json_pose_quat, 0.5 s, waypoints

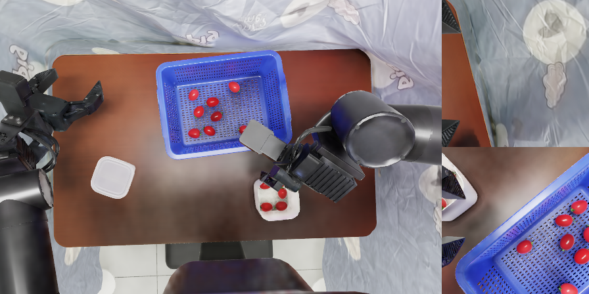R 136 -126 160, -1 5 -100, 82 -58 -4, 51. L 369 342 162, 77 -21 -60, -28 -96 -2, 103. Camera 169 23 788, 2 -3 -100, -2 -100 3
{"right": {"position": [0.136, -0.126, 0.160], "rotation": [0.024, -0.887, -0.460, -0.006], "gripper": 0.051}, "left": {"position": [0.369, 0.342, 0.162], "rotation": [0.053, 0.885, -0.131, 0.444], "gripper": 0.103}}

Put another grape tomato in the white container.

{"right": {"position": [0.199, -0.095, 0.168], "rotation": [0.022, -0.957, -0.288, -0.006]}}
